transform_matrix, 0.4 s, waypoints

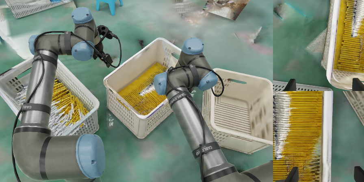R 581 -148 335, 9 -3 -100, -58 -81 -3, 88. L 628 252 391, 16 -11 -98, -46 -89 3, 88. Camera -2 -7 1143, 54 6 -84, 16 -99 3
right matrix: 0.809 -0.581 0.087 0.581 -0.581 -0.813 -0.030 -0.148 0.088 -0.026 -0.996 0.335; gripper: 0.088
left matrix: 0.873 -0.462 0.159 0.628 -0.449 -0.886 -0.112 0.252 0.192 0.026 -0.981 0.391; gripper: 0.088

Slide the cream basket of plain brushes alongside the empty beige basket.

right matrix: 0.809 -0.581 0.087 0.581 -0.581 -0.814 -0.030 -0.148 0.088 -0.026 -0.996 0.336
left matrix: 0.810 -0.583 0.069 0.693 -0.578 -0.812 -0.078 0.178 0.102 0.024 -0.995 0.334
